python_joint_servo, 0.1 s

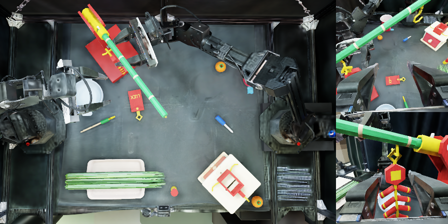R joints -36 41 -17 114 68 -121, 210 146 267, -41 89 19, 91 42 -1, 50. L joints 24 -42 35 -22 38 26, 94 155 342, 13 -86 -50, -99 -14 -1, 56. Camera -6 4 1005, 6 -2 -100, 0 -100 2
right.servo_j([-0.635, 0.709, -0.303, 1.986, 1.194, -2.110])
right.gripper.move(0.050)
left.servo_j([0.424, -0.731, 0.616, -0.385, 0.659, 0.454])
left.gripper.move(0.056)

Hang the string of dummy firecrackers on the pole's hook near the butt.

right.servo_j([-0.633, 0.711, -0.302, 1.993, 1.186, -2.118])
right.gripper.move(0.052)
